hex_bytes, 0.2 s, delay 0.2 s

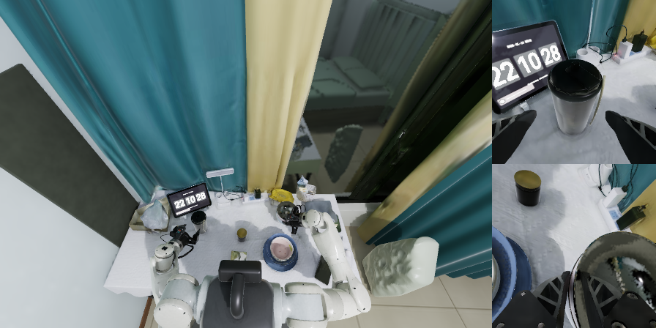R 217 1079 503, -51 79 35, 19 -29 94, 15. L -314 1054 447, 24 58 78, 95 3 -31, 82. Camera 1219, -1 75 66, 100 1 0

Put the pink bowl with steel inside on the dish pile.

91676966B800800800FFF800800800800800800000
